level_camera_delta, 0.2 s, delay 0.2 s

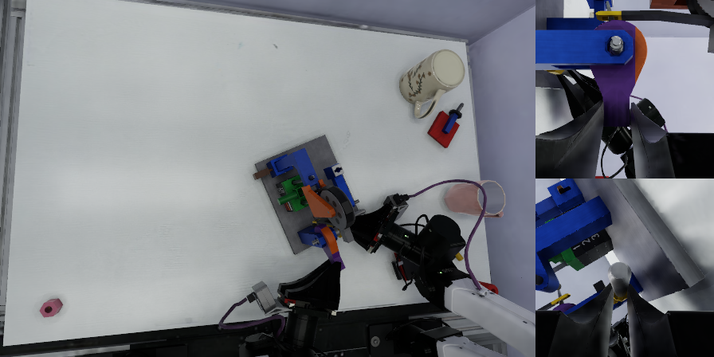R 337 662 -16, -73 46 51, 18 85 -50, 12. L 265 585 -95, 21 -1 98, -1 -100 -1, 24. Camera 700, 23 97 12, 97 -23 0

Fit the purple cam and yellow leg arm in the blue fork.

R494496503505500498488 L500500500500500500476
